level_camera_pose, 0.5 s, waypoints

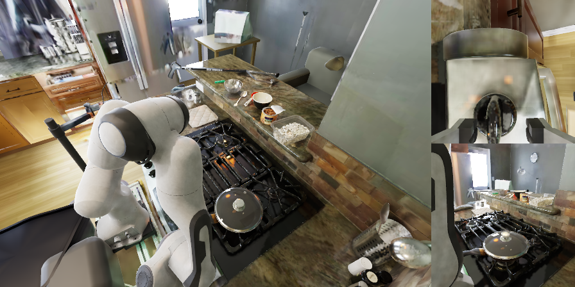R -68 870 191, 43 86 27, -74 51 -45, 42. Camera 872, 0 71 71, 100 0 0
R483717298543586527426551455042

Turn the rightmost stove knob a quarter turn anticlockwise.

R483713297544586527427552455043
